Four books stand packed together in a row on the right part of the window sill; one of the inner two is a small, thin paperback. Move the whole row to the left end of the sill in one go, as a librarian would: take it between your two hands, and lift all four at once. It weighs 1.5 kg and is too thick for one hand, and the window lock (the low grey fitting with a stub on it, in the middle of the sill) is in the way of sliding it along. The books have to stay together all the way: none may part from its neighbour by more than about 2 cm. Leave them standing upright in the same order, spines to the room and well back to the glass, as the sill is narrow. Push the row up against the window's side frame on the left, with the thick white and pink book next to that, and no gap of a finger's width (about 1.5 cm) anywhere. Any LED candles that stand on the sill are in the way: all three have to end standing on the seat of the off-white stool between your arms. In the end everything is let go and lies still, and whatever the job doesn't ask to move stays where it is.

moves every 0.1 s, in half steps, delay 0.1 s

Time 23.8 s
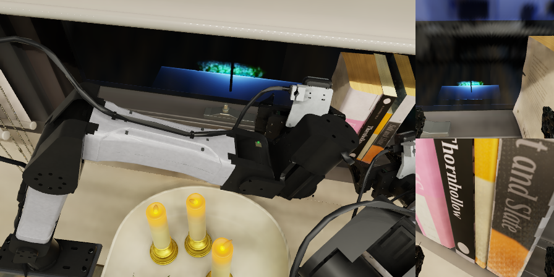C549 R590634355473525593596503528094 L545598359523509597597501477093

R504490530522488495500
R501490528520488496500
R499492526518488496500
R494492519514488498500
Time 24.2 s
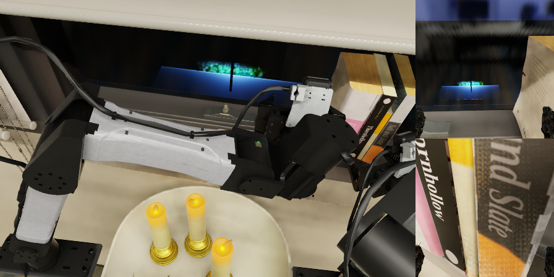C549 R590636359467519593595505532094 L545598359523509597597501477093

R492494513510490501500
R481492506508488501500
R470496502505486505500
R461498495499484510500
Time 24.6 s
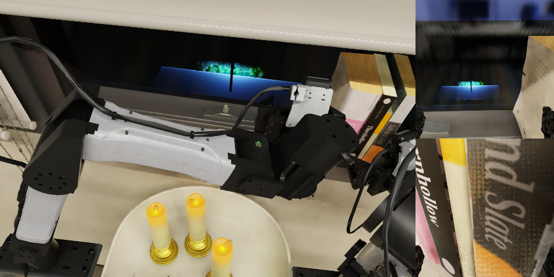C549 R589636361463515592593505536094 L545598359523509597597501477093

R453498492496480517500
R444498491494478519500
R439498491491478523500
R435496492489476524500
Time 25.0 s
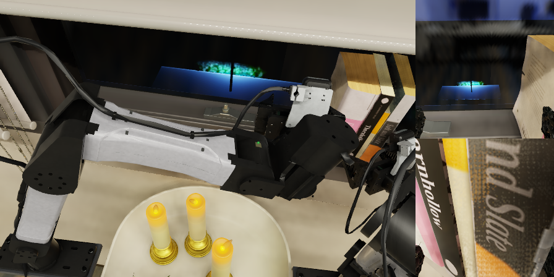C549 R587636361462515591592508537094 L545598359523509597597502477093

R435494494489476524500
R439492493489476522500
R445492495490478519500
R451490496490480519500
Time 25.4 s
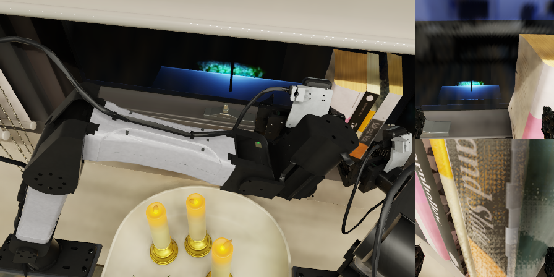C549 R582635361457516589590513541094 L545598359523509597597502477093

R453486498492480517500
R454482500494478515500
R458484499495480513500
R466486498497482510500
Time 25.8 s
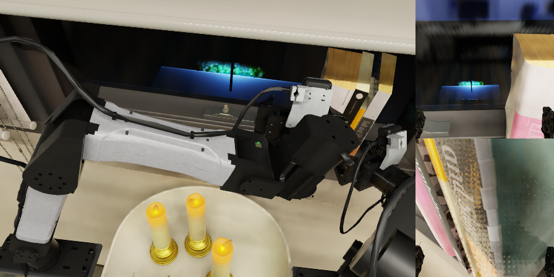C549 R579634361454517587589518543094 L545598359523509597597502477093

R471486497499484508500
R473488497501484508500
R473488497501484508500
R473488497501484508500
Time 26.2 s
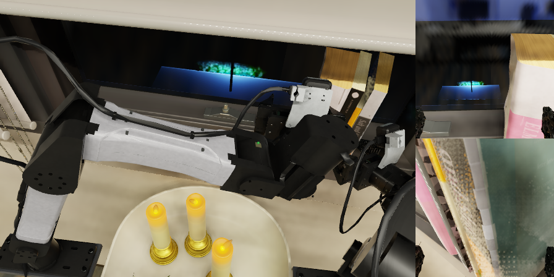C549 R578634361453517587588519543094 L545598359522509597597502477093

R473488497501484506500
R473488497501484506500
R499484492502492500493
R525480489501502494493
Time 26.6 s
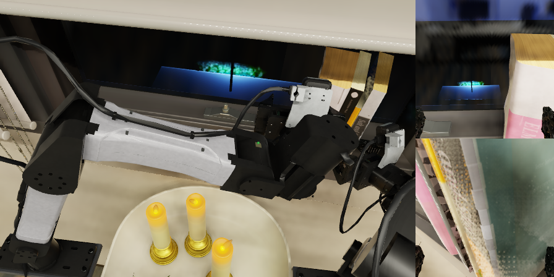C549 R578634361453517587588520544092 L545598359522509597597502477093

R535484486501512490482
R539492485496520484486
R530500484494520485479
R531502486494522483485
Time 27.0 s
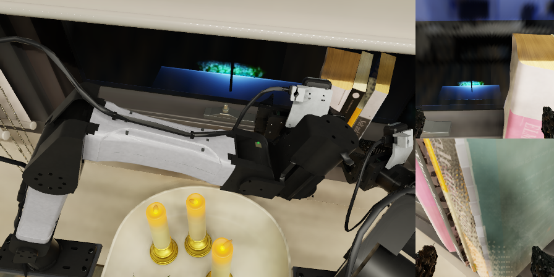C549 R581632359456518588589517541070 L545598359522509597597502477093

R531500488496520484480
R529498488496516486487
R527498487499512490481
R522494485499510492486
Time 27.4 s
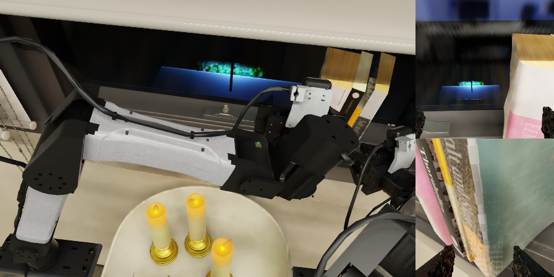C549 R582631357462520590592514536043 L545598359522509597597502477093

R520490485503508490480
R516486486503506490487
R525486489503508490482
R531482492505510487488
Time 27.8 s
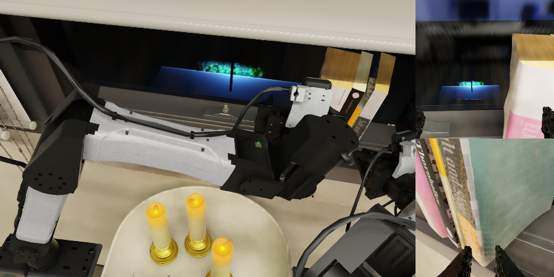C549 R585632354466520592594512532017 L545598359522509597597502477093

R542494513503514488485
R548506532501518488491
R553502556504518485500
R553502572505520487500
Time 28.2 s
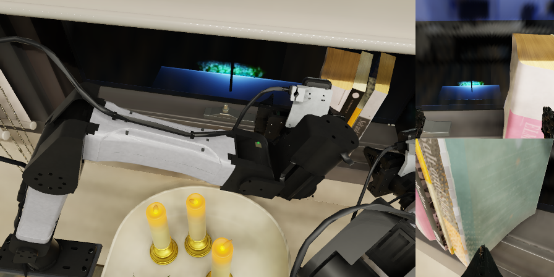C549 R588631356469520593595508530000 L545598359522509597597502477093

R558480582512520484500
R565460587518520482500
R562452565520520481500
R561456567520520483500
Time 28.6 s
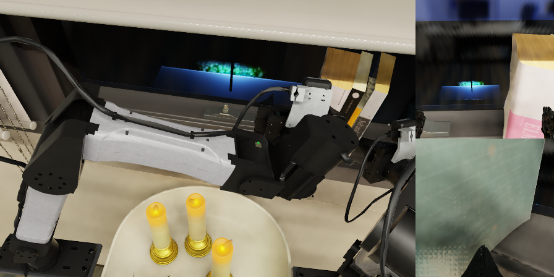C549 R591634366470521593595511529000 L545598359522509597597502477093

R555468570516518486500
R536484566511514491500
R525484553509514491500
R506478534509508491500
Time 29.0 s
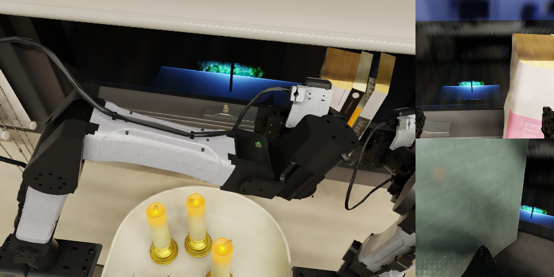C549 R593635375471519594596511528000 L545598359522509597597502477093

R490480521507498493500
R474482515507488495500
R459482513508480497500
R453480514508478497500
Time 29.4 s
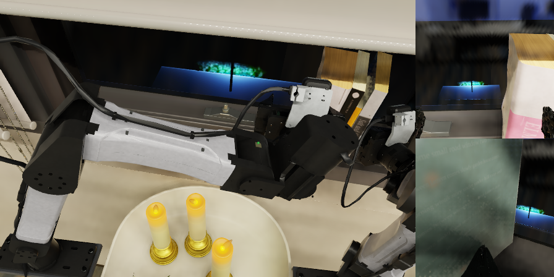C549 R592634377472519594596510526000 L545598359522509597597502477093

R450480516508478497500
R450482516508478497500
R454482516508480497500
R459484513508482497500
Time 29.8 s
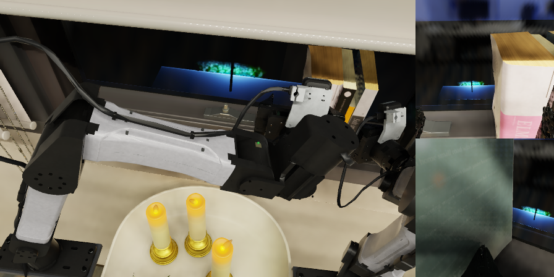C549 R587634378467518592594510532000 L545598359522509597597502477093

R469484512508484497500
R469484510508484497500
R467486510506484497500
R463486511506482497500
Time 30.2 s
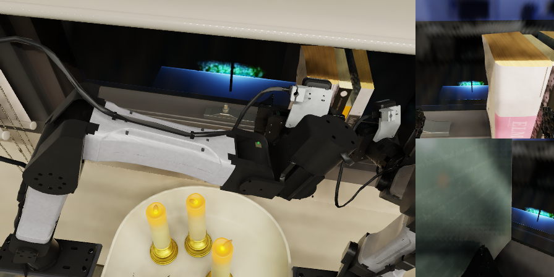C549 R585634379464518592593510534000 L545598359522509597597502477093

R463486511506482497500
R469488508506484499500
R475490507506486499500
R478490505506488499500
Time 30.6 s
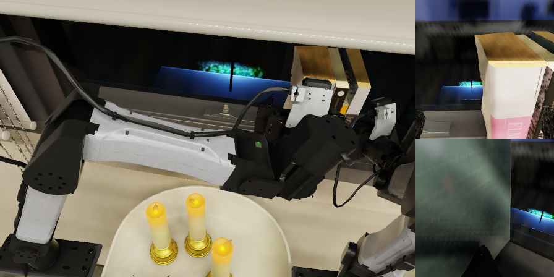C549 R583633380462518591592509537000 L545598359522509597597502477093

R478490505506488499500
R478490505504488498500
R478490505504488498500
R478490505506488497500
R478490505504488498500
R501502494497484492500
R522516485490482487500
